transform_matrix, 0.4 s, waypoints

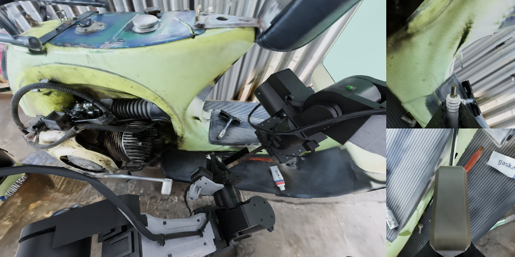R 305 -188 178, 36 -11 -93, -83 -48 -27, 11. L 284 -36 127, 97 24 -3, 18 -60 78, 11. Camera 70 16 553, 61 1 -79, 1 -100 0
right matrix: 0.417 -0.833 0.364 0.305 -0.869 -0.482 -0.110 -0.188 0.267 -0.270 -0.925 0.178; gripper: 0.011
left matrix: -0.168 0.175 0.970 0.284 0.762 -0.602 0.241 -0.036 0.626 0.779 -0.032 0.127; gripper: 0.011

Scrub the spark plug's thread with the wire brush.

right matrix: 0.653 -0.576 0.492 0.294 -0.683 -0.728 0.054 -0.179 0.328 -0.371 -0.869 0.178; gripper: 0.000
left matrix: -0.127 0.170 0.977 0.281 0.768 -0.607 0.205 -0.013 0.628 0.776 -0.054 0.135; gripper: 0.000
